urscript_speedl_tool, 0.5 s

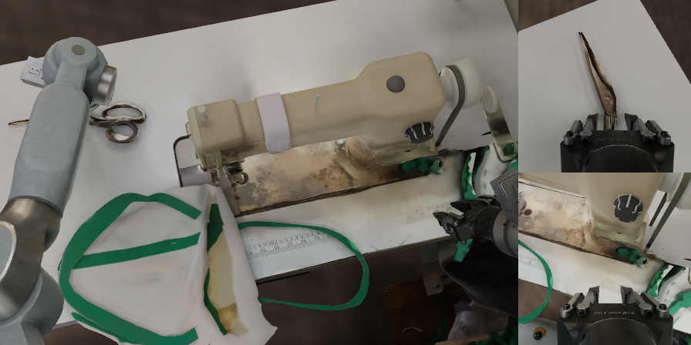R 309 1029 300, -24 88 40, 87 0 50, 33. L -338 1147 523, -22 96 20, 28 -13 95, 42. Camera 1162, 0 94 34, 100 0 0

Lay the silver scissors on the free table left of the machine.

speedl(in_tool([0.000, 0.000, 0.000, 0.00, 0.00, 0.00]), a=5) # right
rq_move(169) # right
speedl(in_tool([0.005, -0.013, -0.120, 0.01, 0.00, 0.00]), a=5) # left
rq_move(147) # left
